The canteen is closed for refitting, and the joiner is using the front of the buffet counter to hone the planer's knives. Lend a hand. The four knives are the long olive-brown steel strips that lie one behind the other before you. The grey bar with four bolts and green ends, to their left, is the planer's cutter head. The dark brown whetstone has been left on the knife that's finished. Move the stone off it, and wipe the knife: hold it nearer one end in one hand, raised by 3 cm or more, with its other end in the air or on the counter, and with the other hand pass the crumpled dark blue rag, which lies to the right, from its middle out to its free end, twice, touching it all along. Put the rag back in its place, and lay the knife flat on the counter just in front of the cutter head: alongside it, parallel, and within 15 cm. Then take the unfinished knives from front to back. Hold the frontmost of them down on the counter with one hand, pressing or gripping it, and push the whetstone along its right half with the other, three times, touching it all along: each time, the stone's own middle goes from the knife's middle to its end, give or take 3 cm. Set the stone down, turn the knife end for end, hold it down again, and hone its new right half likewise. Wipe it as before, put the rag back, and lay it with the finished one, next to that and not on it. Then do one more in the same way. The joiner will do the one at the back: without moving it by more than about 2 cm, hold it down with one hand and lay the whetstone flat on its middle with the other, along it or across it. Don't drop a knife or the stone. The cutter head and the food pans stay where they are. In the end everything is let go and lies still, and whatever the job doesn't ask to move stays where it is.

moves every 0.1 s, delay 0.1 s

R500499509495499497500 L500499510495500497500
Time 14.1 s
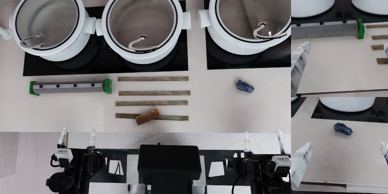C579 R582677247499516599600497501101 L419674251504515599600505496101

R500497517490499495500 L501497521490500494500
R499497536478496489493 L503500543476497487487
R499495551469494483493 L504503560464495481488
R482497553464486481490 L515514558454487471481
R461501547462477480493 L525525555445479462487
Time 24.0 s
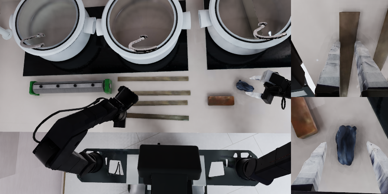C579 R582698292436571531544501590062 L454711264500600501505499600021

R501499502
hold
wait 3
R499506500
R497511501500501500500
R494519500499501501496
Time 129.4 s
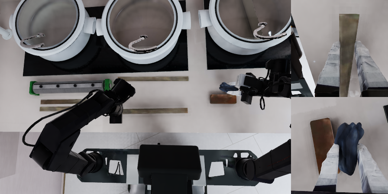C579 R564699290432570519528501596027 L450700265497600499501501600021

R545514510501512500490 L430500489502496498490
R525524507502507501490 L426501497502495499490
R506521503 L424502500502493500490
R501515500 L424503500501493500490
R500505501501500501538 L423504499500492500490
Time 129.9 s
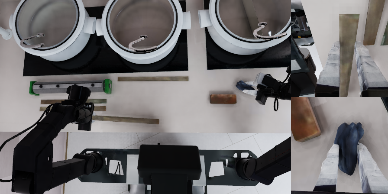C579 R580707292435570529542501591027 L416701262499600501507500600021

R500502501501499500538 L421505498500492500490
R500501501500500500531 L420507497499492500490
R500498502501500500511 L421507497499492499490
R500487502 L424508496498493498490
R500477502 L425509496498494498490
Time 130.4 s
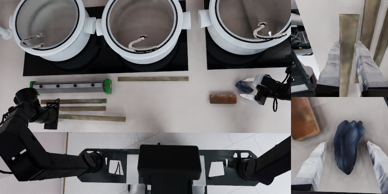C579 R580708291435571528542503591063 L379702263498600502504498600021

R500470503 L444518497498495498490
R501469504 L462526498498496498490
R501480504 L485523497498498497490
R502491504 L496516498498499497490
R501497502 L500508497499499498514
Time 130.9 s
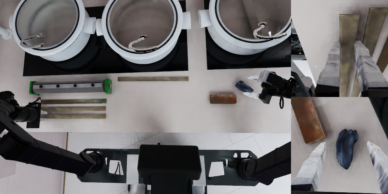C579 R580698292436571528541501591063 L362709264498600500500500600021

R501498502 L501504498500500499509
R501498502 L501502498500500499506
R500498502 L501502497
R500499501 L500502497
R500499501 L500502498
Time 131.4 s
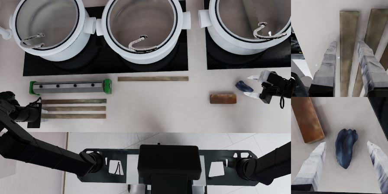C579 R580698292436571529541501591063 L363710263499600500500500600030

L501501498
hold
hold
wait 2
R491501494500495500500 L500491500
R482503488500490500500 L500481500
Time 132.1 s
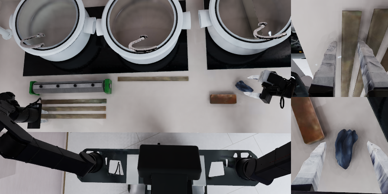C579 R580697292435571529540500592063 L363710263501600499500501600030

R463506475499479502500 L518474505502501501500
R447509463499470504500 L537471510504502502500
R453508467498476504500 L560479513505505501492
R467507476497484504500 L570488515506507502492
R483504487499491502500 L576493514506508502490
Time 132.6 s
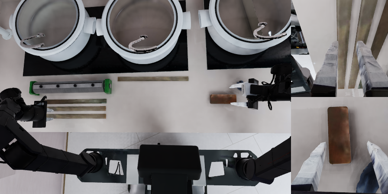C579 R563700281426567506506498600063 L382701266501600503500497600023

R492503493498496501500 L576493515507509502494
R496501496 L576493514507510501492
R497501497 L576494514507511501494
R497501498 L577495514507511501493
R497501498 L578496513507511501500
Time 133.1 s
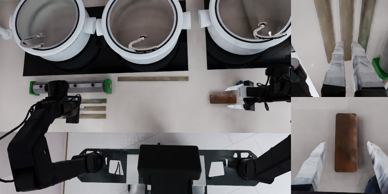C579 R561700280426567503504500600063 L416699272499599513507487599009

R497500498 L576498517507512500500
R498500499 L574499521507513500500
L563504535508513502494
L552509545509514503494
L538514553510512503500
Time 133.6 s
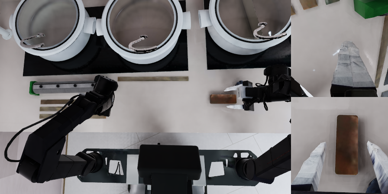C579 R561700279426567502503500600063 L445698283500596527522474594000

L527517556511511504500
L517515543508508503500
L511512529504505502500
L505507514
L503503506
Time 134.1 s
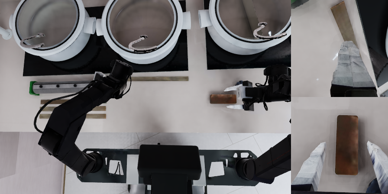C579 R560700279426567502503500600063 L456703303502592540537462585000

L501501502
L500500502
L500499502
L500499502
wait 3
R499504500500500500494
R497508501500500500494
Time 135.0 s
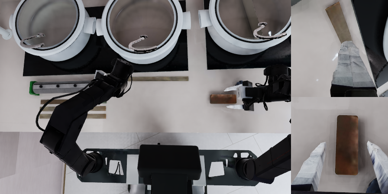C579 R560700279426567502503500600062 L456703304501591540537462585000

R493513501500500500493
R491517500
R494516499
R498514498
R500508499499500500460
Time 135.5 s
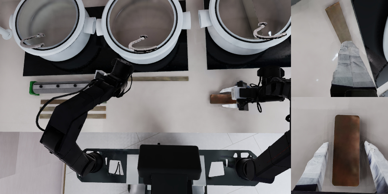C579 R558707280426567502502499600055 L456703304501591540537462585000

R500503498499500500460
R500501499500500500460
R500501500500500500463
R500501500500500500463
R500501499500500500463
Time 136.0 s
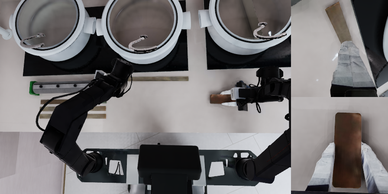C579 R558708280426567502502500600037 L456703304501591540537462585000

R498491500
R497482501
R489480503
R483481508
R487489505
R495494504
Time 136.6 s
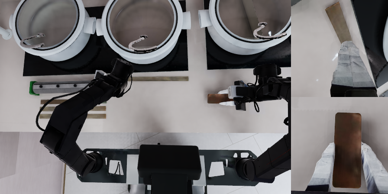C579 R553702280426567500502502600037 L456703304501591541537462585000

R500497503
R500497502
R500497503
R500497503
R500498502
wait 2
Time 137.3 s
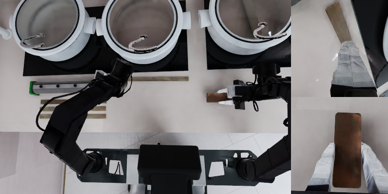C579 R553701281426567501502501600037 L456703304501591541537462585000

hold
R491499502498506498490 L501504503
R483499504497512495490 L501507506
R462499507498522490490 L500514507
R447500508496532487490 L500519507
R435497507500534490490 L499518503
R434497508502537492490 L499516499
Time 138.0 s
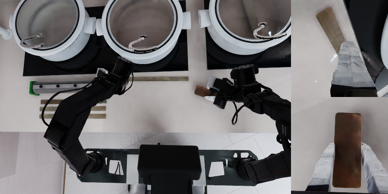C579 R535701288448580528553504585037 L456708308501591542537460584000

R433498509505538496490 L500510497
R430497511508539499490 L500505498
R429497514512538503490 L500503498
R429497514514536506490 L499503497
R437503521512526506490 L500503497
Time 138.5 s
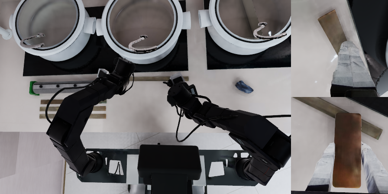C579 R505701295486574565597496524037 L456710308501591542537460584000

R443506529510516505490 L500503497
R463511531506509503490 L500503498
R476516527503503501490 L500502498
R491514516 L500502498
R500511510 L500502498
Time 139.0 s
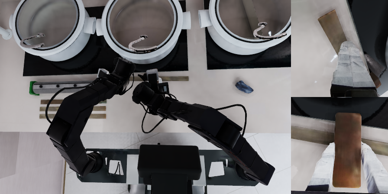C579 R487707305492568573599500511038 L456710308502591542537460584000

R504507506500502499517 L500502498
R505505504500501499517 L500502498
R505506504500501498515 L500502498
R506505504 L500502499
R506505503 L499501499
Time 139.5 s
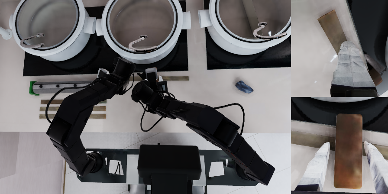C579 R486707306491567574599501511053 L456710308502590543537460584000

R506505503 L499501499
R504504502 L500501499
R502502501 L500501499
L500501499
hold
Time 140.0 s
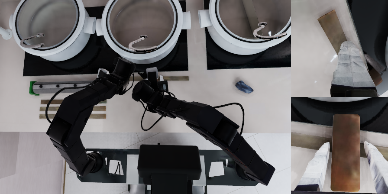C579 R487708307493567574599500510053 L456710308502591542537460584000

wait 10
R500494494 L500498499
R500488488 L499494499
R505475474 L499486496
R509466462 L499478495
R526467458 L496462485504499500516
R542474461 L493447477507499499516
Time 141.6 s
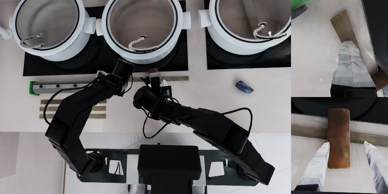C579 R493697296493567574600500509053 L454708302498594535538469587004

R552481464 L490441468508500497537
R550483465 L487443463508500496527
R535487473 L489454472508499497523
R523491481 L494463484509499497511
R509496489 L499475497508500496505
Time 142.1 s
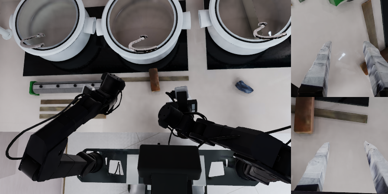C579 R515689283495567574600498509053 L448691285499593536538467587048

R501499493 L502484504507500497500
R497499496 L502488507506499498500
R497500496 L502489507506499498500
R497500496 L503489507506500498500
R497499496 L503489508506500498500
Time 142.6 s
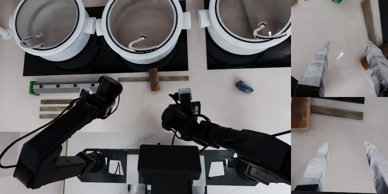C579 R515689282494568574600498509053 L447689284499593537538466586049

R498499498 L502492506504500498500
L501495504
L500497502
L500498501
hold
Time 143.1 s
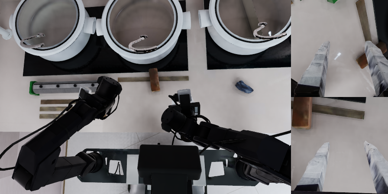C579 R515689282494567574600498510053 L448688284500592540537463585049

hold
hold
hold
hold
hold
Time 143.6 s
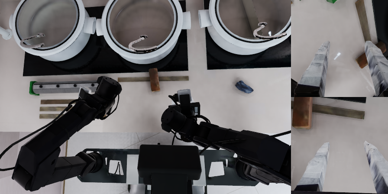C579 R515689282494567574600499510053 L448688285501592540537462585049

hold
hold
hold
hold
hold
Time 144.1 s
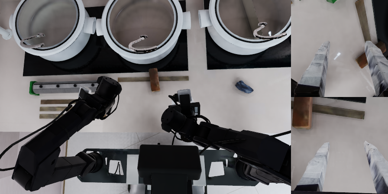C579 R515689282494567574600499510053 L448688285501592540537462585049

hold
hold
hold
hold
hold
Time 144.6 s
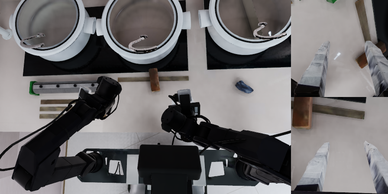C579 R515689282494567574600499510053 L448688285501592540537462585049

done
